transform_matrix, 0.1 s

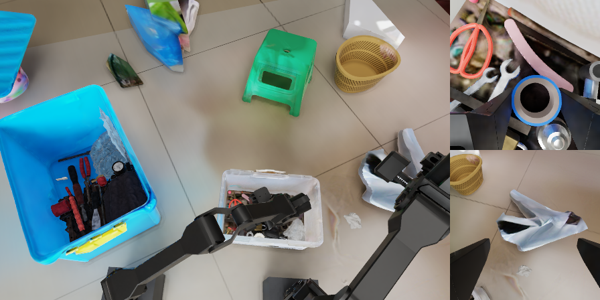R 261 -469 439, 55 -52 -65, -69 -73 0, 86. L 299 -148 32, 36 20 -91, 48 -88 0, 41. Camera -29 -34 1071, 48 2 -88, 6 -100 1
right matrix: 0.477 -0.686 0.549 0.261 -0.449 -0.727 -0.519 -0.469 0.756 0.001 -0.655 0.439; gripper: 0.086
left matrix: 0.802 0.478 0.358 0.299 0.436 -0.878 0.197 -0.148 0.409 -0.002 -0.913 0.032; gripper: 0.041

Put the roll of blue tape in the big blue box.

right matrix: 0.476 -0.687 0.549 0.261 -0.449 -0.726 -0.520 -0.469 0.756 0.001 -0.654 0.439
left matrix: 0.808 0.477 0.346 0.299 0.438 -0.879 0.189 -0.145 0.394 -0.001 -0.919 0.061; gripper: 0.000
